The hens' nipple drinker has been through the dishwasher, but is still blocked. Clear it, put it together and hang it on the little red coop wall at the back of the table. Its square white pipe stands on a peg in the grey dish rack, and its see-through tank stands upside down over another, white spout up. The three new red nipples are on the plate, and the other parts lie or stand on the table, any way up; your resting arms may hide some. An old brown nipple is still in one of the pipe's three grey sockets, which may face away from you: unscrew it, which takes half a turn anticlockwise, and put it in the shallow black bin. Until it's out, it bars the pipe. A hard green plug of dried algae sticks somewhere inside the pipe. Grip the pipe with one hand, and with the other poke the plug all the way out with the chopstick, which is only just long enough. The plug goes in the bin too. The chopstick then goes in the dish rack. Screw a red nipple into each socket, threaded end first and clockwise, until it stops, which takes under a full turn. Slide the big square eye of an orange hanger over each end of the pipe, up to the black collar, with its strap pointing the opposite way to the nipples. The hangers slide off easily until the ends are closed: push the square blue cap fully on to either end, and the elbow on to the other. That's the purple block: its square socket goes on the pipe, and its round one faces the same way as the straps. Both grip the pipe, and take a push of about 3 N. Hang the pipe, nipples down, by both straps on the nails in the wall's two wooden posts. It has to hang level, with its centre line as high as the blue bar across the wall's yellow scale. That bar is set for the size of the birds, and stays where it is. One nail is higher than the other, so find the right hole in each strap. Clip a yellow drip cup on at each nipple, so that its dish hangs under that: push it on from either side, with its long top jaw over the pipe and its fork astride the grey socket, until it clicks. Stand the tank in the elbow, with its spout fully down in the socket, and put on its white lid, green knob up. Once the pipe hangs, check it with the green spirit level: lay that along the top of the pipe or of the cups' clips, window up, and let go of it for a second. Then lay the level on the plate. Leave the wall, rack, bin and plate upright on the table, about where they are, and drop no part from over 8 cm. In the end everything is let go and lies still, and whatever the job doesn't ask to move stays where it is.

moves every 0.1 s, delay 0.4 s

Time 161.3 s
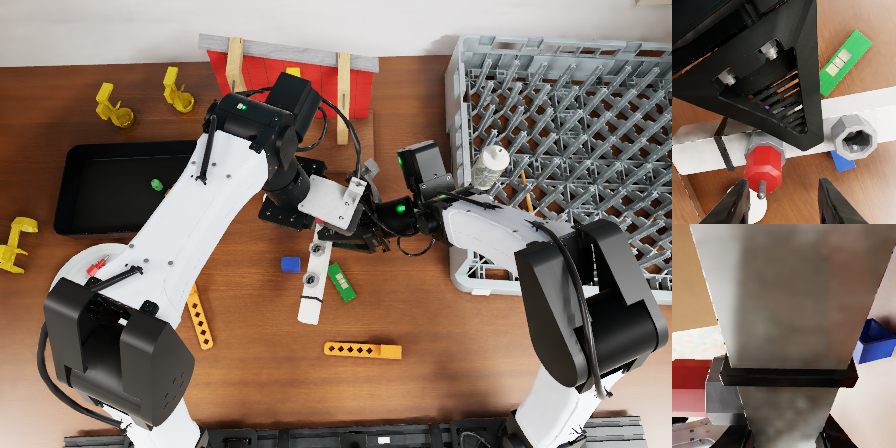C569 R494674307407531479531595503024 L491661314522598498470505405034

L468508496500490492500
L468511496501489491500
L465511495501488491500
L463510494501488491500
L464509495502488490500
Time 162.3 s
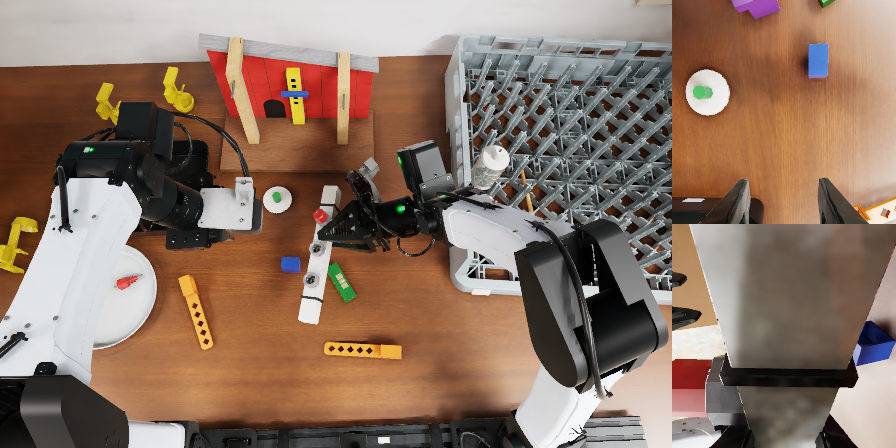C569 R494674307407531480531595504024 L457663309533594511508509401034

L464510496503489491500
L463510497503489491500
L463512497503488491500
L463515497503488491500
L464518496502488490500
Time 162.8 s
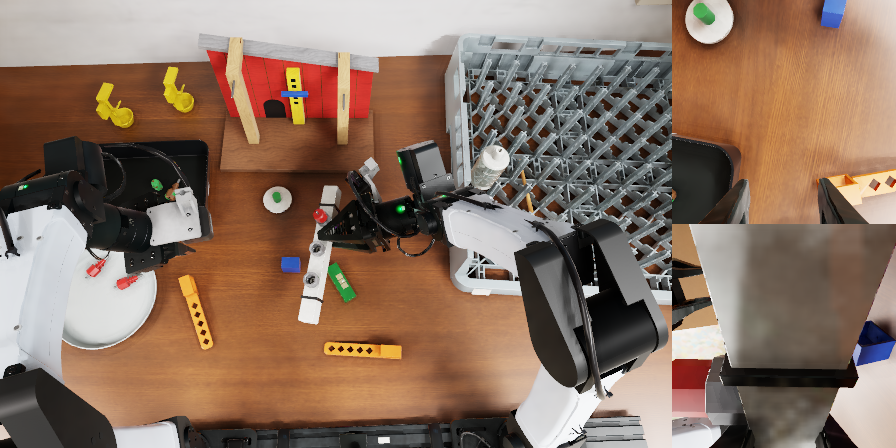C569 R494674307407531480531595504024 L440669306537591518529507405034

L463519496502488490500
L462518496502488490500
L462517496502488490500
L462517497503488490500
L459515499504488491500
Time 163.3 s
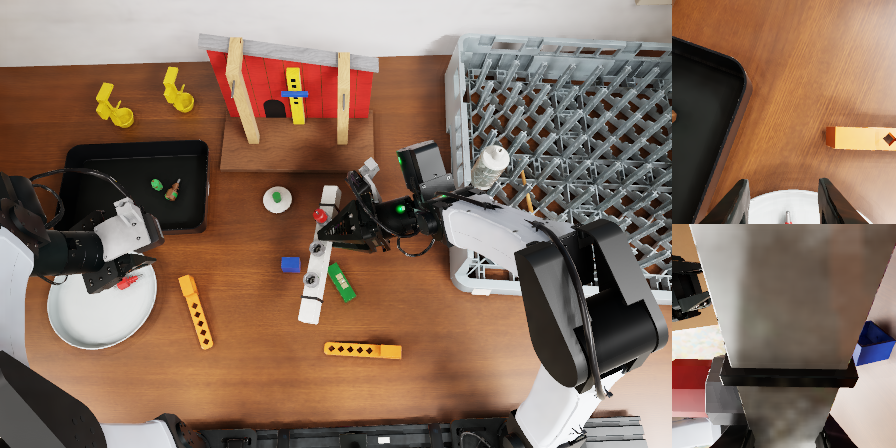C569 R494674307407531480531595504024 L423673303538588528548507412034

L458513501505488492500
L456511502505488494500
L459509503506488495500
L463508504505490495500
L469507504505491495500
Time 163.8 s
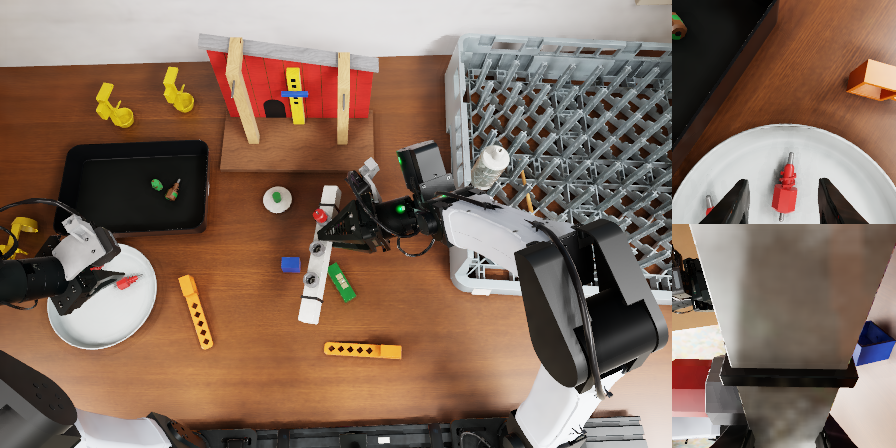C569 R494674307407531480531595504024 L407680298542584534564499423034

L477504505505494496500
L481504504504494496500
L481503505504495497500
L480504504504495497500
L481504504504495497500
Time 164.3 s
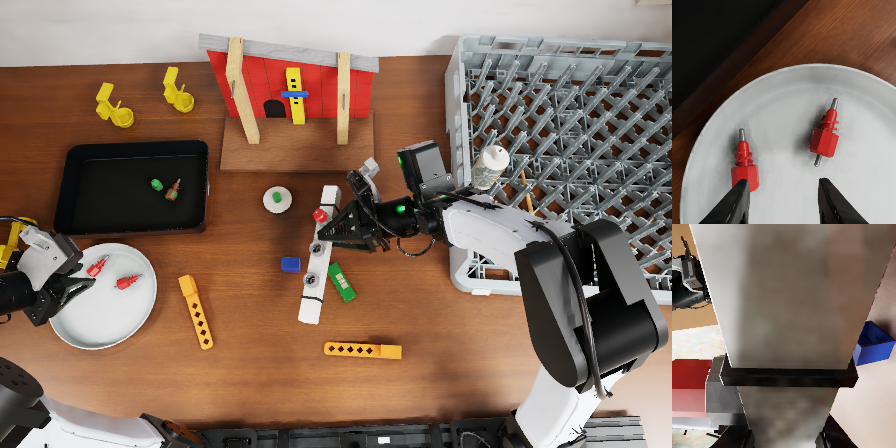C569 R494674307407531480531595504024 L395684296541582540573497432034

L482504504504495497500
L483503504504495497500
L483503504504495497500
L484503504504495497500
L487503505503496497500
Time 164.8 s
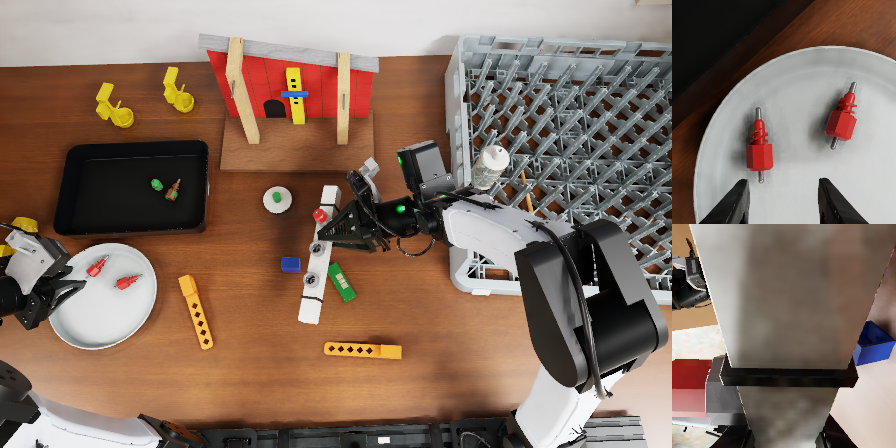C569 R494674307407531480531595504024 L391685296540581542576496435034

L489502505503497498500
L490502505504497498500
L491502505504498498500
L491502505503498498500
L491502505503498498500
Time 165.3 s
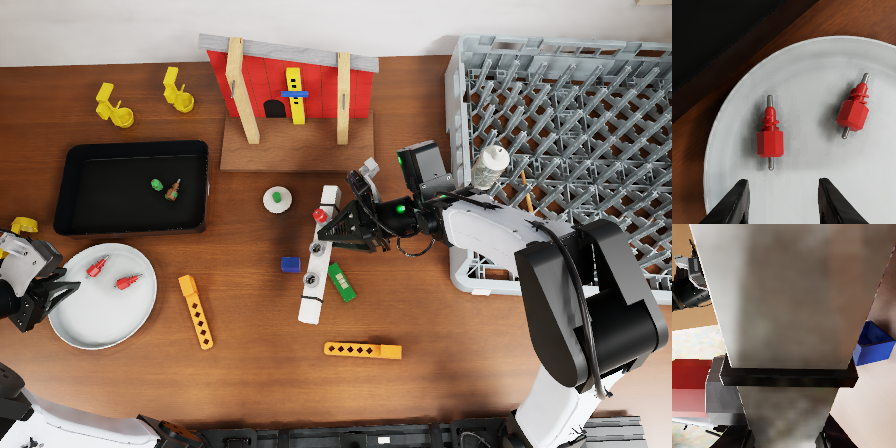C569 R494674307407531480531595504024 L389686296540581544578495437034

L493501503503498499500
L496500502
L498499502
hold
hold
hold
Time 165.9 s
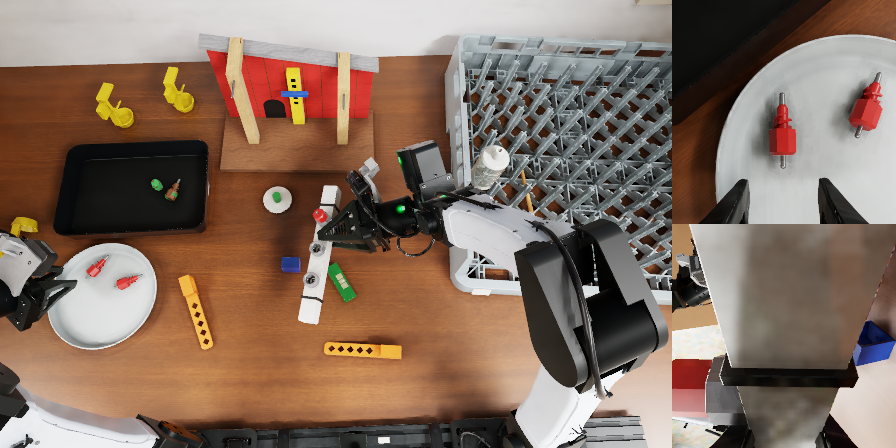C569 R494674307407531480531595504024 L387686297540579547579496439034

hold
L504505502
L508509504499501500500
L514515505
L519520503496500497500
L523523504495500496500
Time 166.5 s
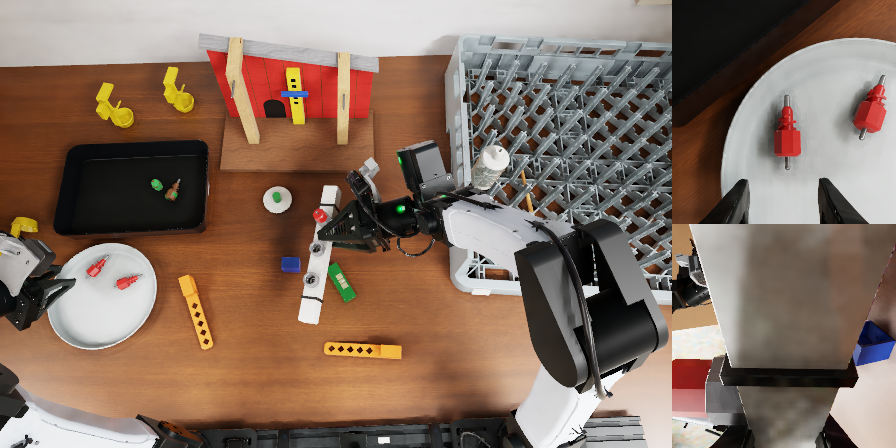C569 R494674307407531480531595504024 L386686297539579548579498439034

L521521503495500496500
L518517500495500496500
L516516499496501497500
L515515499496501497500
L515515500496501497500
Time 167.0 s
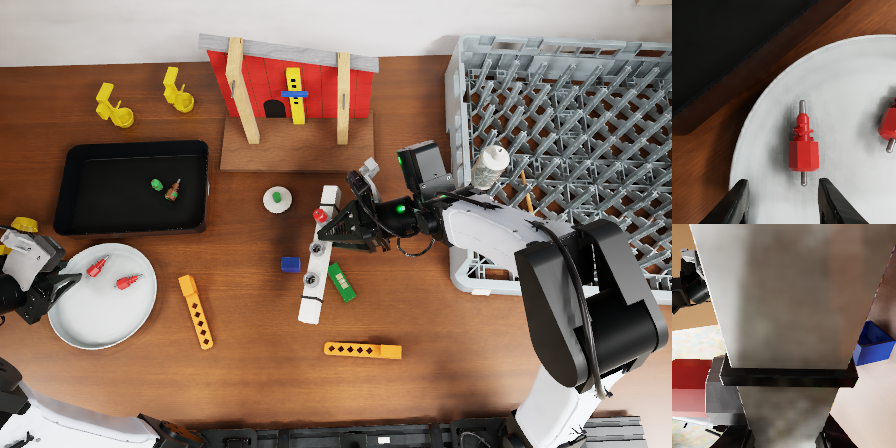C569 R494674307407531480531595504024 L387691301537579549580500440034

L514513499496501497500
L514513499497501498500
L513513500497501498500
L514513499496502498500
L514512497496502497500
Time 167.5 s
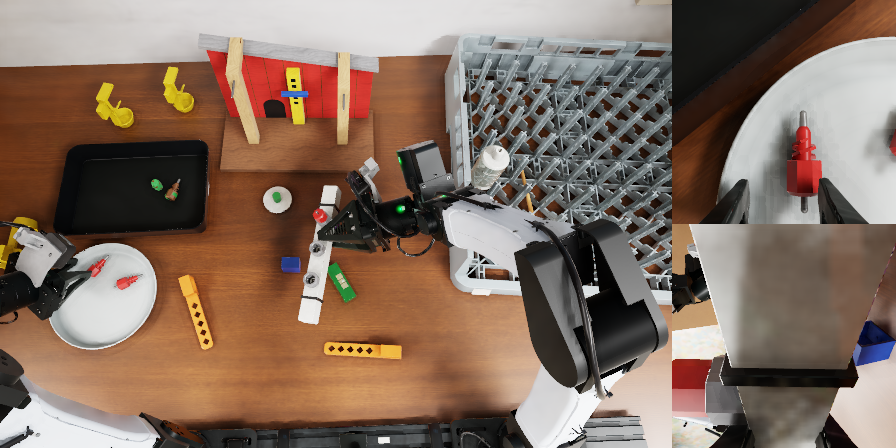C569 R494674307407531480531595504024 L388694302538579549580498441034

L512511496496502498500
L511508495497502499500
L510507496497502499500
L511507495497501499500
L509506496497501499500
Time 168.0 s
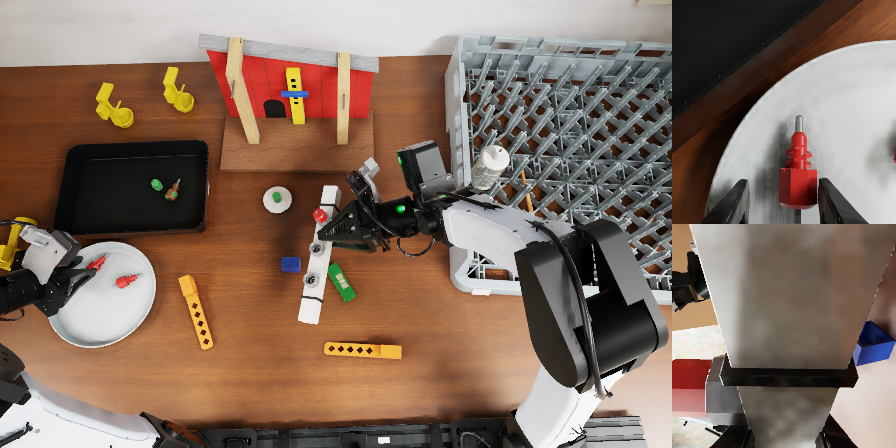C569 R494674307407531480531595504024 L389695304538578549580498441034

L505503497
hold
hold
hold
hold
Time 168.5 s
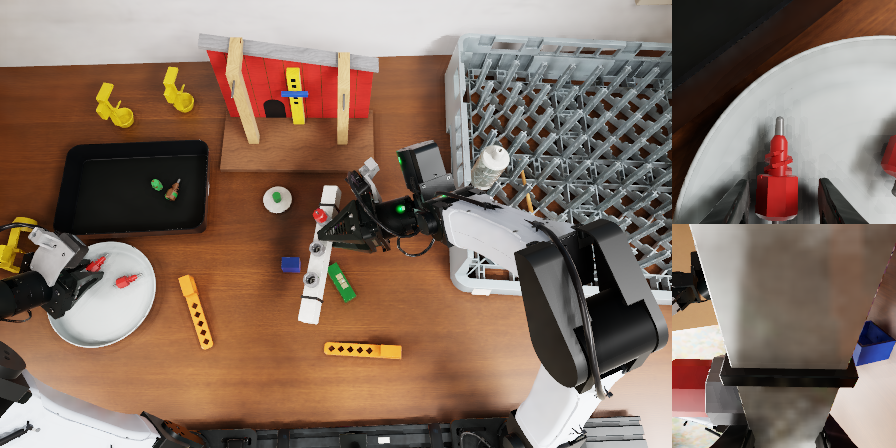C569 R494674307407531480531595504024 L392697303540579546580495440034

L500499500500500500474
L500499501500500500474
L500499501500500500488
L500499501501500500491
L499499501501500500491
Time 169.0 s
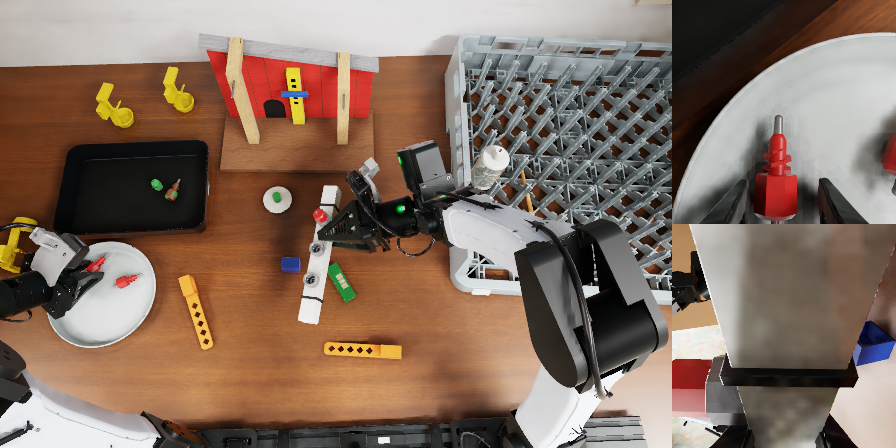C569 R494674307407531480531595504024 L392698303539579546580495440020

L500499500500500500491
R497500495 L502489500499499500490
R494501491500499501490 L503478499498498500490
R492503484499498502490 L509471498494495498490
R489506475497497502490 L511465499492492499490
R487506471496496503490 L516469499488488498490
R487505470495497503490 L520475496485485496490
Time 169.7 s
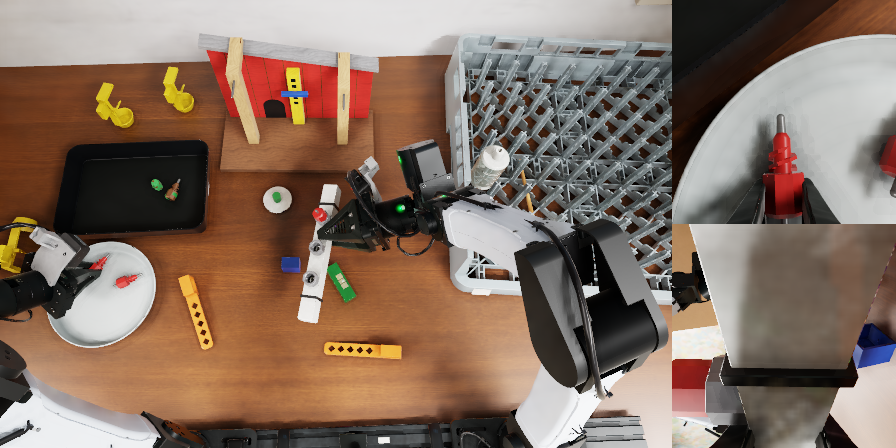C569 R493673308407531481530595506024 L393697302541580544580491440018

R488504471494497502490 L524482493482483494490
R488505471492497501490 L526486490479481493490
R489505473493497502490 L526486490479481493490
R489506473494497502490 L525485490479480493490
R490508473493497501490 L525485490479480493490
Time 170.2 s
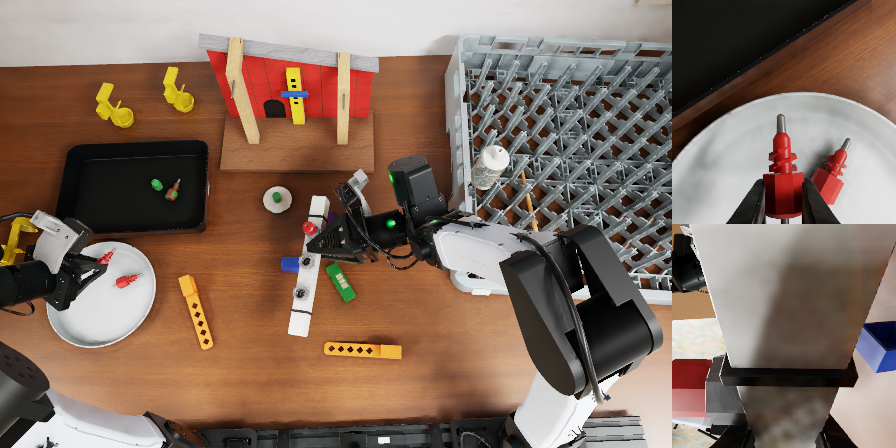C569 R488675301406526479524596510024 L401687301542583536585478452018

R490510472492497500490 L525485491480480494490
R492512476492498499490 L525485492480480494490
R493515480492498498490 L525485492480480494490
R496516486492499497490 L524485492480480494490
R498517490493500497490 L523484493480480495490
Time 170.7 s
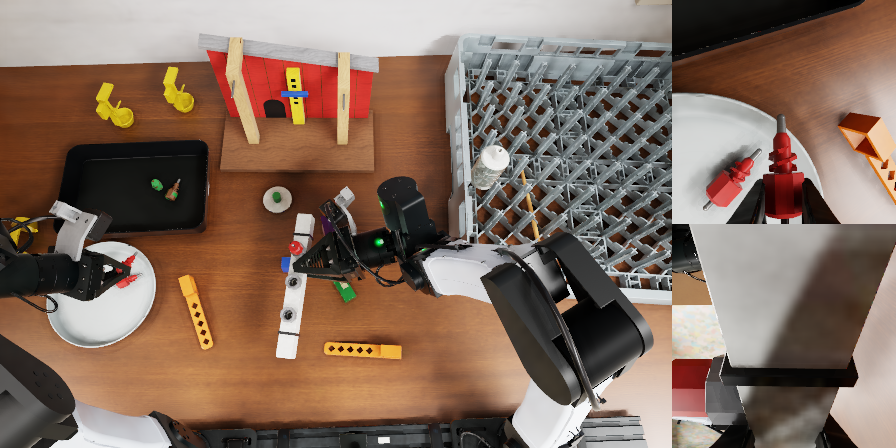C569 R483674293405520475517598512024 L414683297546586521588458479018

R500518491494500496490 L523482495481481496490
R500518492494500496490 L523480497482481496490
R500518493495500496490 L522479499483481496490
R501518493495500496490 L522479500484480496490
R501517493495500496490 L523478500484480496490
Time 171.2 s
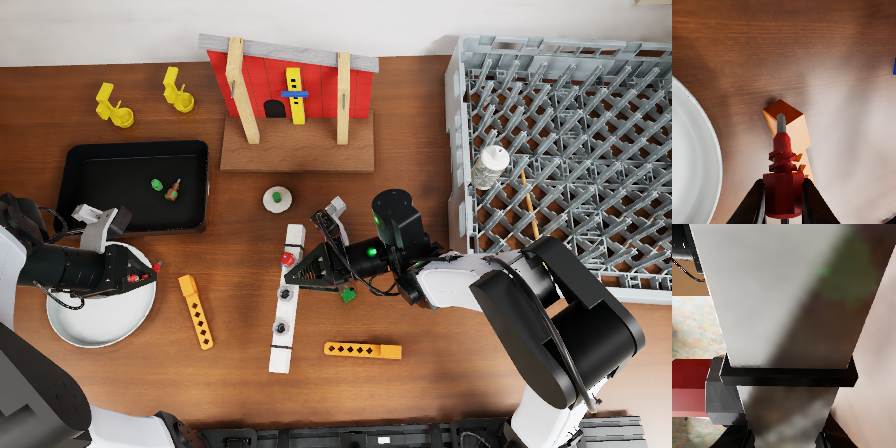C569 R481673289405517473515598509024 L427680292554584505583446512017

R500514494496501497490 L525478500484480495490
R500508497 L526477501484480494490
R500504500 L527478501484480494490
R500501502 L527478501483480494490
L528477501483480494490
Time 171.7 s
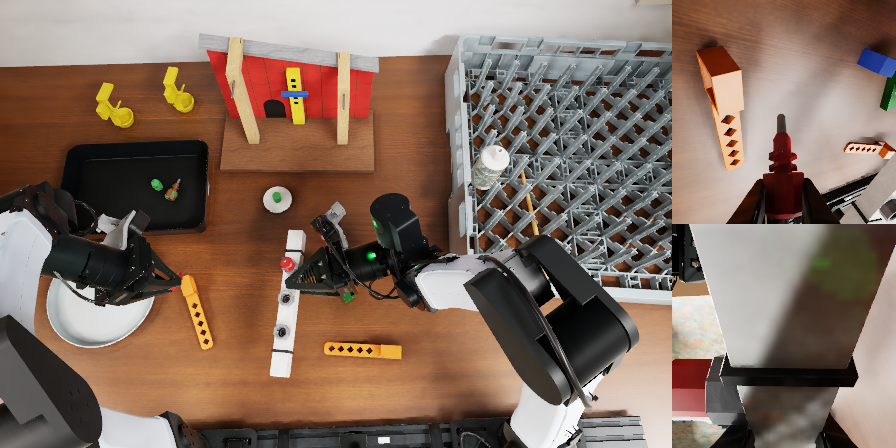C569 R481676287406518471517598505024 L438675288560580494573448544017

L528477501483480493490
L528477501484480493490
L529477500483480493490
L530478498482480492490
L531479496481480492490
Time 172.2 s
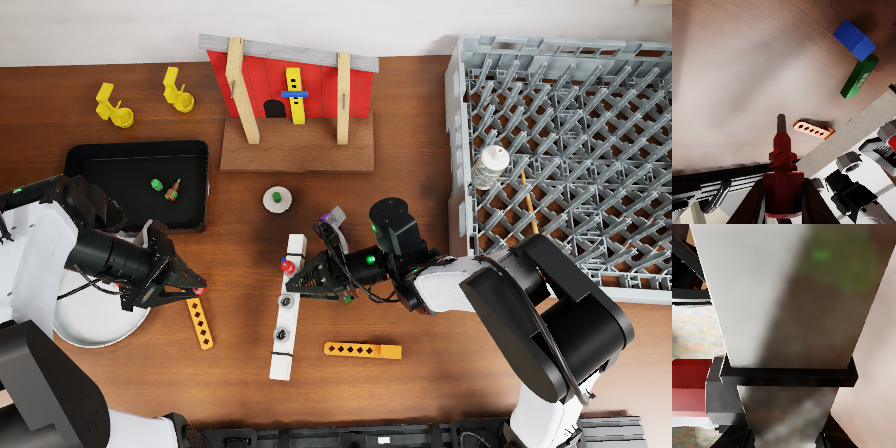C569 R481677287406519472518598504024 L450670285569571487557457571017

L531480495480480491490
L532481493479480491490
L532481493478480490490
L531482494480481491490
L527484497482482492490
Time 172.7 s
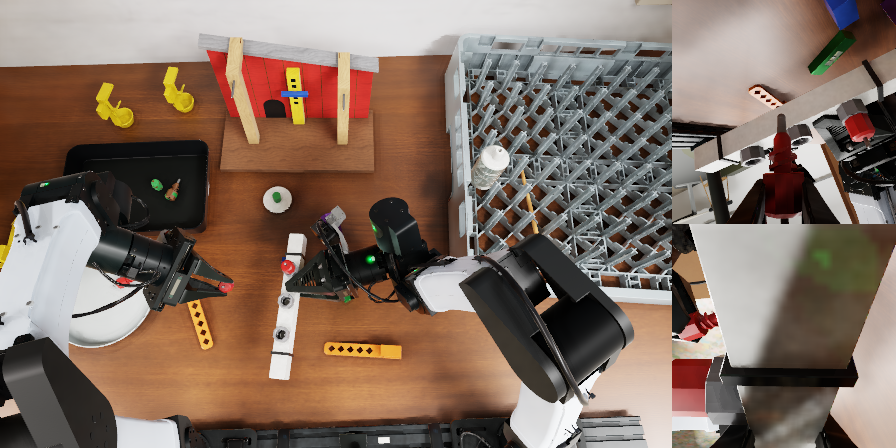C569 R481677287406519472518598504024 L462664283578562488536471589017

L521486497485485493490
L517492497487488494490
L514496498490490495490
L512499498492492495490
L508497498494494496490
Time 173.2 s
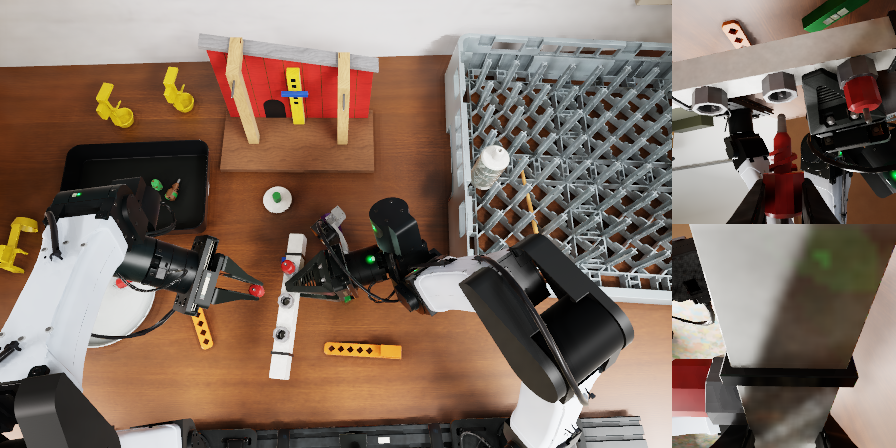C569 R481677287406519472518598504024 L474659281585552491516491598017

L506499498496496497490
L505501499498497498490
L504504499
L504503499
L503500499
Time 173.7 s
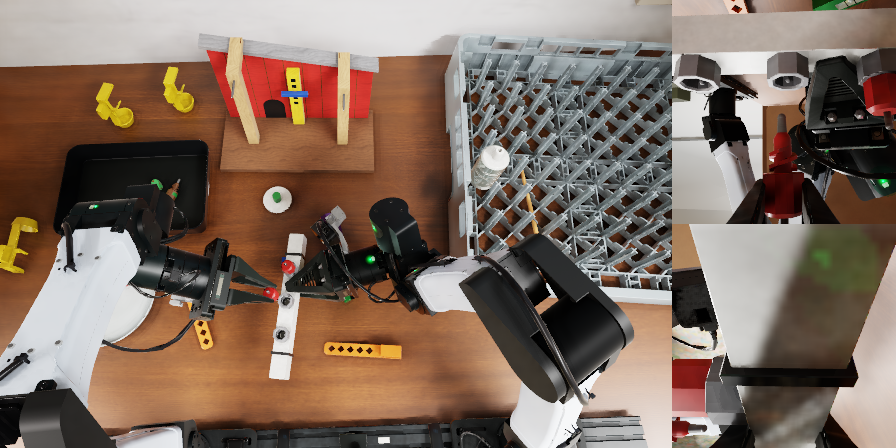C569 R481677287406519472518598504024 L478659280588547493507501600017

L502498499
L501497499
L501497499
L501497500
L501497500
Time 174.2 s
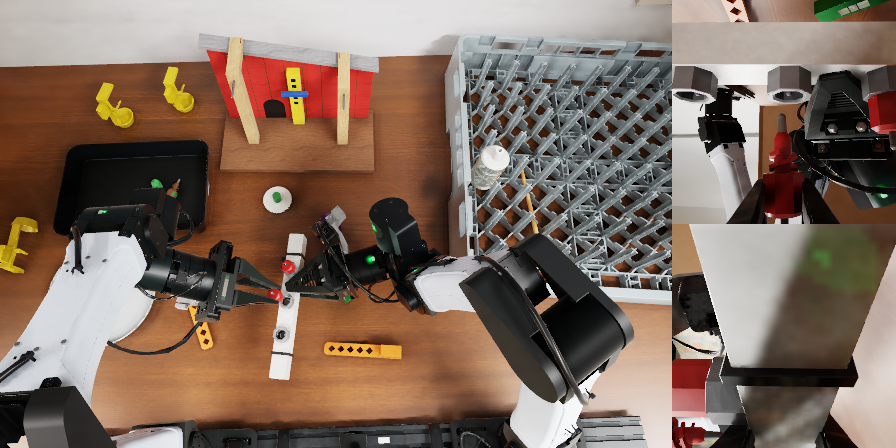C569 R481677287406519472518598504024 L479661280588547493506502600017

L501497500
hold
hold
hold
hold
hold
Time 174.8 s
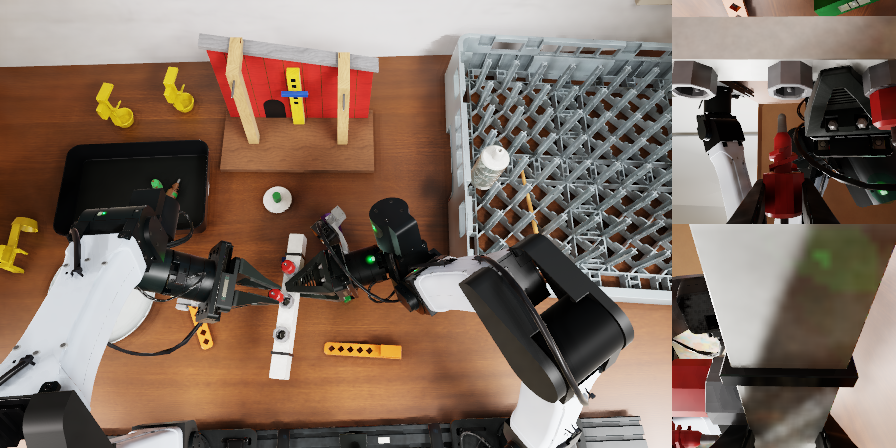C569 R481677287406519472518598504024 L479661279589546494506502600017

L499503501
L498505502501499499490
L498507502
L499508502500499497490
L499506502
L499507503
L498508504500500498490
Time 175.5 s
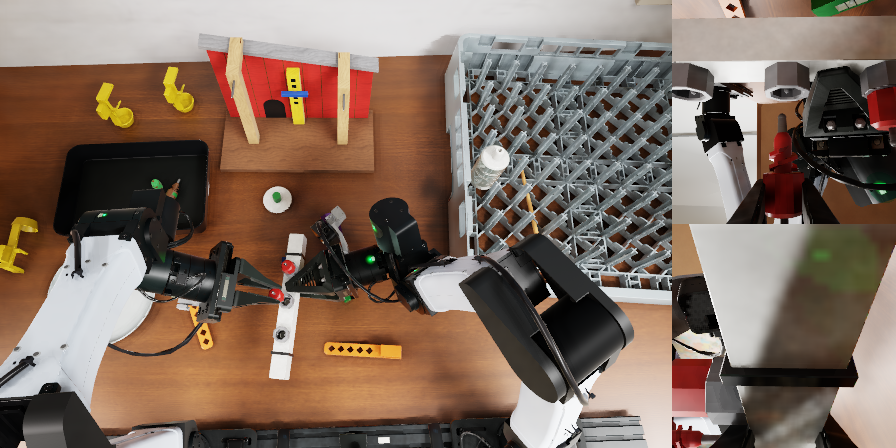C569 R481677287406519472518598504024 L479662280589546495505501600017

L498508503
L498506502
L498505502
L497505502
L497505502
